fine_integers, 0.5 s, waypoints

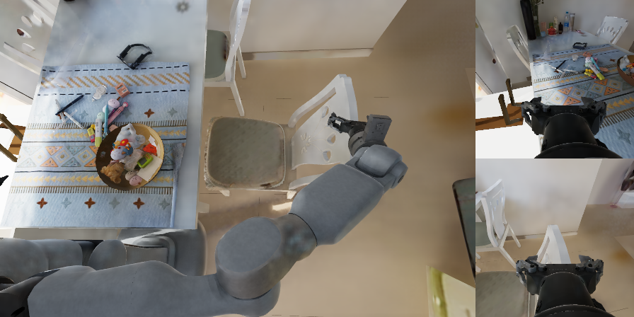R 473 -892 182, 74 -18 -64, -17 -98 7, 102. L 300 340 133, 78 -22 -59, -28 -96 -1, 102. Camera 151 -565 860, 25 5 -97, 1 -100 -5
47327,-89190,18211,27244,-1908,12541,10180,29971,34029,13277,26722,-3879,13594,10176

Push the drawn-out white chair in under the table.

47016,-88044,13909,27452,-1832,12325,10180,29971,34029,13277,26722,-3879,13594,10180
